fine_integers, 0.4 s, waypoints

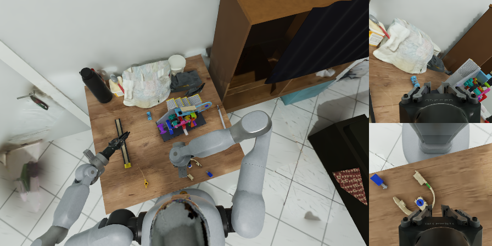R 265 -11 80, 0 0 -100, -1 100 0, 19. L 461 287 173, 76 -59 -25, -33 -70 64, 24. Camera 78 -21 1264, 36 -2 -93, -8 -100 -1
26476,-1052,8025,195,-31399,-9,1919,46066,28729,17330,20120,601,11967,2365

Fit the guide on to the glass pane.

26248,-1468,2870,237,-31412,-189,1877,46047,28706,17341,20121,600,11967,2366
